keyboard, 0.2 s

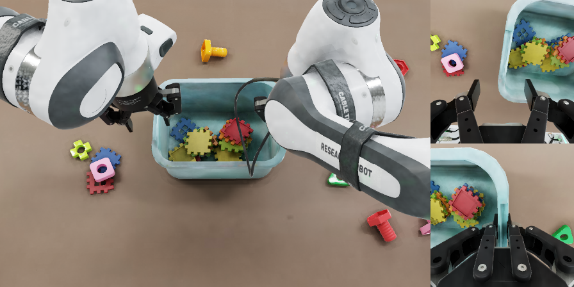R 130 756 350, -12 99 -1, 99 12 0, 14. L -115 688 320, 7 100 -2, 99 -7 14, 64. Camera 856, 1 93 38, 100 -1 0

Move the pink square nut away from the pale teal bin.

R> x14 L> a27 r1 s8 q3 l1
